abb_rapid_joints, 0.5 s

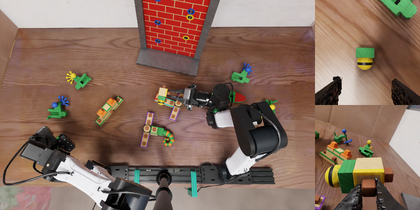R joints 13 104 28 77 -66 -23, 301 -25 164, 21 98 -2, 90 -18 41, 13. L joints 64 42 23 -38 15 16, 122 422 85, 43 40 -81, 70 -72 2, 50. Camera 0 21 873, 34 1 -94, 0 -100 -1
T_ROB_R: MoveAbsJ [13.1,103.5,27.6,77.4,-66.4,-22.6], vmax, fine, tool0;
T_ROB_R: g_MoveTo 12.9;
T_ROB_L: MoveAbsJ [64.3,41.9,22.7,-37.5,15.0,16.4], vmax, fine, tool0;
T_ROB_L: g_MoveTo 49.5;

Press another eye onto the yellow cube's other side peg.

T_ROB_R: MoveAbsJ [13.0,103.6,27.9,78.7,-66.4,-31.5], vmax, fine, tool0;
T_ROB_R: g_MoveTo 0.0;
T_ROB_L: MoveAbsJ [63.8,45.7,18.5,-28.2,14.5,16.7], vmax, fine, tool0;
T_ROB_L: g_MoveTo 51.0;
